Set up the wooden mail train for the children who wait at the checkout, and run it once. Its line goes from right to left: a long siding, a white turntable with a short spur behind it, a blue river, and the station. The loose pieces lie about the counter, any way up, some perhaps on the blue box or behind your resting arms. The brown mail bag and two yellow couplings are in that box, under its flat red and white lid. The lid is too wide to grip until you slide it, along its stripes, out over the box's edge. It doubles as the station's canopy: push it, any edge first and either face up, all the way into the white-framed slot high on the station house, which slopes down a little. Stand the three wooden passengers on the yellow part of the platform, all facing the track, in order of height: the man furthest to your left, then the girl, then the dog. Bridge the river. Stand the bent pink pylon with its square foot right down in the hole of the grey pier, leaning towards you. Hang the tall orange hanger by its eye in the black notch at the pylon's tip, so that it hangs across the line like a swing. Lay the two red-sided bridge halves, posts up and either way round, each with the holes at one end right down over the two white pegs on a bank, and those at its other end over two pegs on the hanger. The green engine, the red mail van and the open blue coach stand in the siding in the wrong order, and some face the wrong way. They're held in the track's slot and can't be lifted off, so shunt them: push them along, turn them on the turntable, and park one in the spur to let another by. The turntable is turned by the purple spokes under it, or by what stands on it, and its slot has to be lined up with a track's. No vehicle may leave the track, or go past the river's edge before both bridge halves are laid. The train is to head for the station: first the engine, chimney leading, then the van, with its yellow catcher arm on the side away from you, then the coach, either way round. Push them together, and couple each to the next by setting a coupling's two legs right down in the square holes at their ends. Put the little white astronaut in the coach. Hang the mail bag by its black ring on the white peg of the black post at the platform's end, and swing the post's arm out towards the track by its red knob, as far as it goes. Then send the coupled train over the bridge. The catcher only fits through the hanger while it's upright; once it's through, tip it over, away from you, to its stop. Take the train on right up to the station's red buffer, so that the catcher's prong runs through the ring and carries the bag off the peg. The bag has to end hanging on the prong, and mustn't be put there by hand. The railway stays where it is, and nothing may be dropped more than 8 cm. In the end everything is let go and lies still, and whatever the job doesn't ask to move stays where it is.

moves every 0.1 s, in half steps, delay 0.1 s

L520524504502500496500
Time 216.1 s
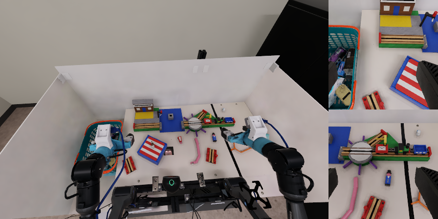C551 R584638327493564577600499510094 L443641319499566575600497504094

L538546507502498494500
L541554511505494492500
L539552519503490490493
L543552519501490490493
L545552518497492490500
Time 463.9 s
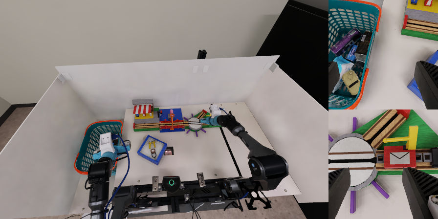C551 R574691373492584554600506507062 L432663318483571569597500524090

R528510502493502491500
R528510502492502493500
R528512502493502491500
R528512500491502491500
R520512500492502493500
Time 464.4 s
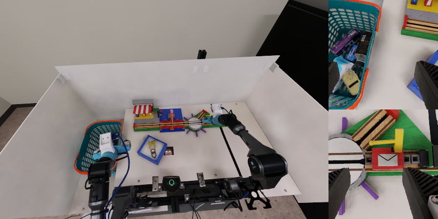C551 R578691373495585553600501507062 L432663318483571569597500524090

R514510499492502495500
R510510499494502498500
R510510497494502498500
R510510497494502498500
R510510497494502498500
R508508499
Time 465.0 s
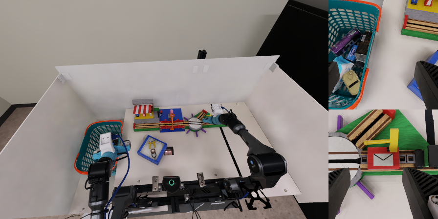C551 R579691373497586551600500507062 L432663318483571569597500524090

R504506500
hold
hold
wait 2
R501522512
R504546526
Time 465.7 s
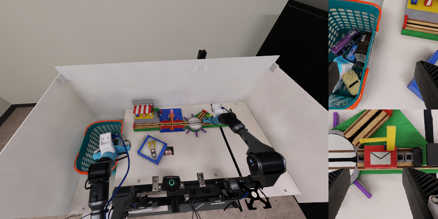C551 R579693373498587550600499506062 L432663318483571569597500524090

R504550530
R502540526
R498532520
R497530518
R497522512
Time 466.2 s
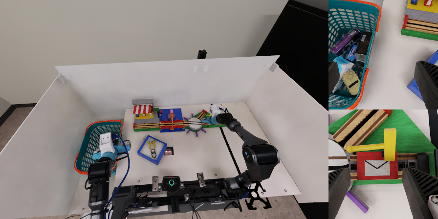C551 R580701378498587549600499506062 L432663318483571569597500524090

R498512506
R500506502
hold
R486502501
R474502500
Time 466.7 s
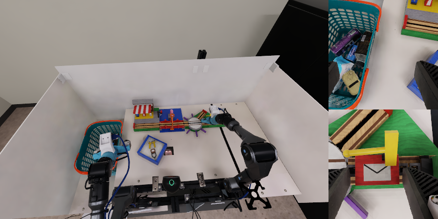C551 R580702379498587549600499506062 L432663318483571569597500524090

R452502498
R436502497
R426500496
R428498498
R446498498
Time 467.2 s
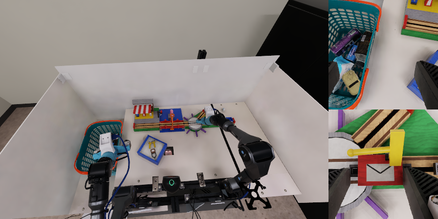C551 R569703379498586550600499506062 L432663318483571569597500524090

R456498497500502502494
R462498497500500502494
R464498497
R470498498
R474498496
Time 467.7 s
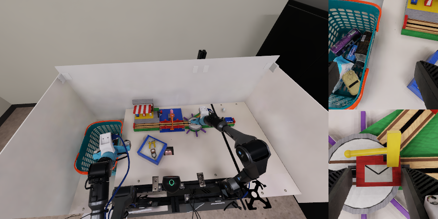C551 R561703379497586551600500506057 L432663318483571569597500524090

R478498496
R480498496
R480498498
R478498498
R482498499
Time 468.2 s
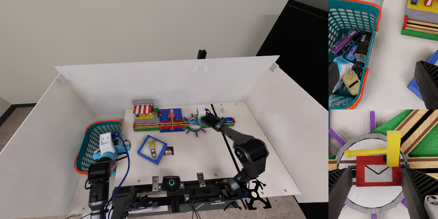C551 R558703378498586551600499506057 L432663318483571569597500524090

R488498497
R494500498
R496500498
R496498498
R496498498
R496498498
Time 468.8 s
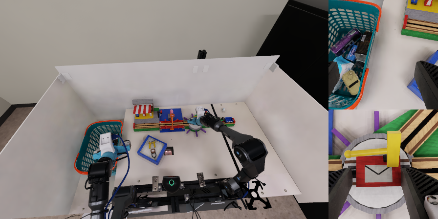C551 R556703378498586550600499506057 L432663318483571569597500524090

hold
hold
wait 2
R504496498500502500506
R508494499500502500506
R507480491
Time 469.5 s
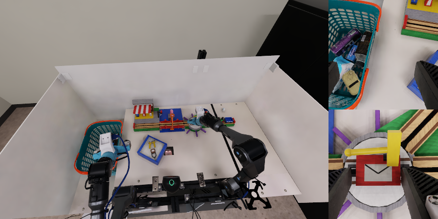C551 R556703378498587550600499505062 L432663318483571569597500524090

R505464482
R490446471500492500491
R473436460498484500491
R449450460496472500477
R433468465494464500481
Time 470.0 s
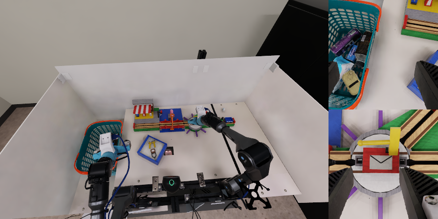C551 R553694373496587549599498512046 L432663318483571569597500524090

R426500470492460499472
R432518473492462499480
R446528478492470499490
R457532485494476500481
R465528489496482500482
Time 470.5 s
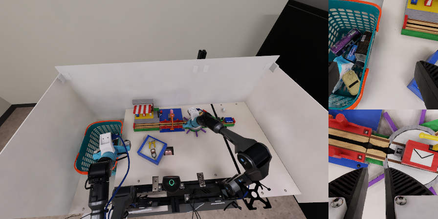C551 R542695368487590542594498534012 L432663318483571569597500524090

R468524493498484502494
R472522496500488502500
R476518496500490502500
R480518496500492502500
R482520495498492502500
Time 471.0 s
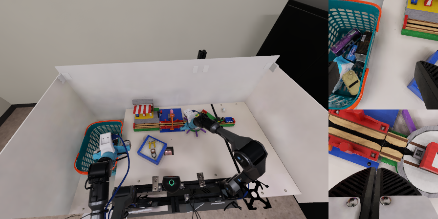C551 R537699366484590539590498543000 L432663318483571569597500524090

R484520495498492502500
R484520495498492502500
R486516495500494502500
R490512497
R494508498
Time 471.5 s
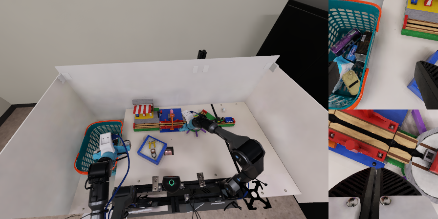C551 R535701366482591538588498547000 L432663318483571569597500524090

R496506498
R496506498
R496506498
R496504500
R498504500
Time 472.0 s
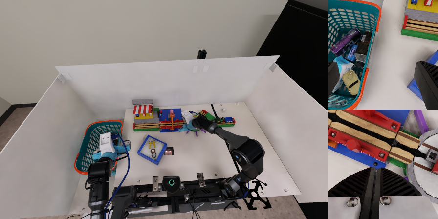C551 R534702365481591538588498547000 L432663318483571569597500524090

hold
hold
hold
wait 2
R500522500
R500544500
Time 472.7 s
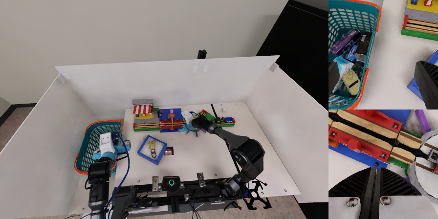C551 R534703365481591538588499547000 L432663318483571569597500524090

R500560502
R498566502
R506542498
R515518493
R529500484
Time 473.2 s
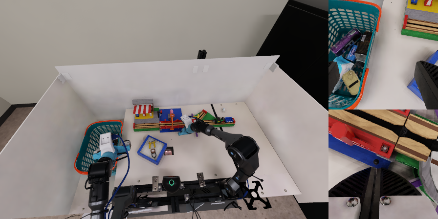C551 R534715364481591537588499548000 L432663318483571569597500524090

R542494475
R552494474
R550494480
R541494485
R535494491
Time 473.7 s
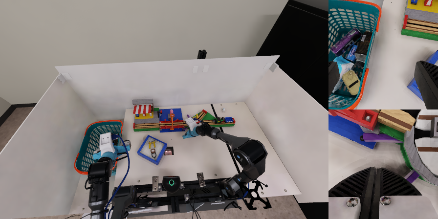C551 R542715359481591537588499548000 L432663318483571569597500524090

R531494494
R526494496
R518492497
R516494497
R518494499
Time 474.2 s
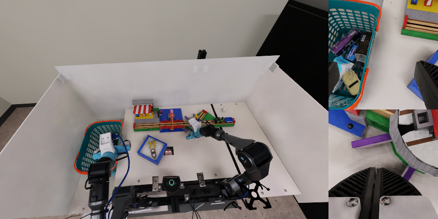C551 R547715358481591537588499548000 L432663318483571569597500524090

R514494501
R516494499
R518494499
R514494499
R510494501
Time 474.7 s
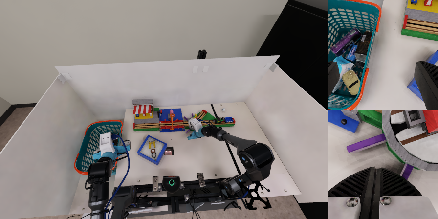C551 R550715358480591537588499548000 L432663318483571569597500524090

R504494500
R504494500
R504492500
R504494500
R504494500
R502496500
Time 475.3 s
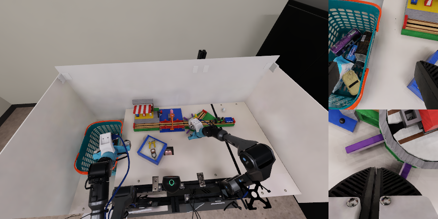C551 R550714358480591537588499548000 L432663318483571569597500524090

hold
hold
hold
R494472500
R488444499
R495422510500494500519
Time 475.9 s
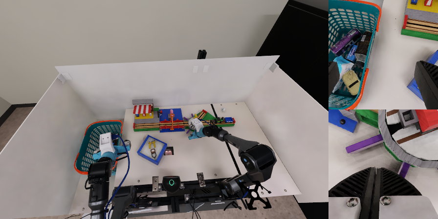C551 R550711358480591537588500547000 L432663318483571569597500524090

R504414522500486498519
R512420527500478496534
R518426529500474496523
R523434538500470498533
R527438544502466500523
